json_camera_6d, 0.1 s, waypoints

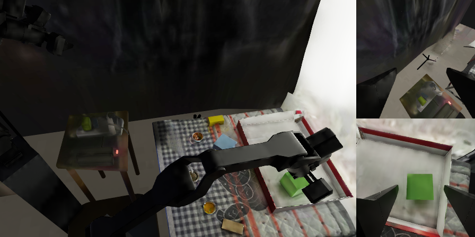R 366 162 726, 50 37 78, 38 72 -59, 80. L -400 -265 839, 45 -8 89, 81 45 -37, 86. Camera 769, 0 -64 -77
{"right": {"position": [0.366, 0.162, 0.726], "rotation": [0.776, -0.591, -0.220, 0.378, 0.715, -0.588], "gripper": 0.080}, "left": {"position": [-0.400, -0.265, 0.839], "rotation": [0.370, -0.890, -0.267, 0.813, 0.449, -0.371], "gripper": 0.086}}

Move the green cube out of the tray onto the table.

{"right": {"position": [0.381, 0.187, 0.764], "rotation": [0.774, -0.594, -0.218, 0.383, 0.714, -0.586], "gripper": 0.080}, "left": {"position": [-0.400, -0.265, 0.839], "rotation": [0.370, -0.890, -0.267, 0.813, 0.449, -0.371], "gripper": 0.086}}
